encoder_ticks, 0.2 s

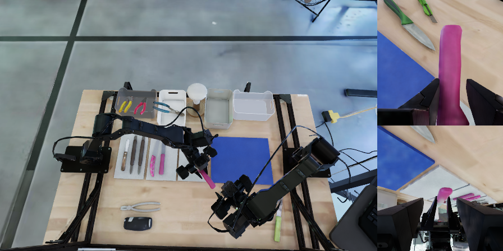R joints 40 109 81 -57 41 84, -142 -103 123, 47 45 -76, -69 72 0, 47. L joints 4 119 81 -21 35 45, -76 -33 87, -56 -45 -70, -62 79 -1, 25. Camera -290 25 1024, 43 1 -90, 2 -100 0
2509,3293,2968,1399,2513,2998,47,2091,3399,2975,1813,2452,2557,25

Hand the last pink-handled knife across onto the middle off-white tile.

2556,3215,2847,1468,2510,2959,48,2123,3388,2964,1730,2491,2686,0
